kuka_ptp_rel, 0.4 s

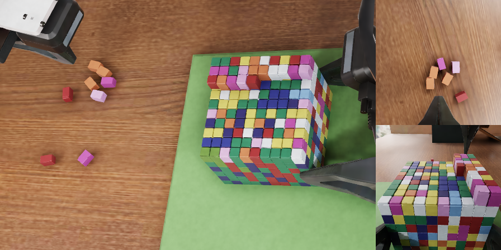R joints 15 135 48 58 -74 -28, 326 10 28, -2 99 -14, 100 2 0, 81. L joints 8 129 96 -66 19 113, 388 255 36, -11 -34 -93, -97 24 2, 0. Camera 25 -203 698, 37 41 -83, 18 -91 -37

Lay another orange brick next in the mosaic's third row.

R: GRIP(78.4)
L: PTP_REL {A1 -0.06, A2 0.01, A3 0.03, A4 0.04, A5 -0.14, A6 -0.16}
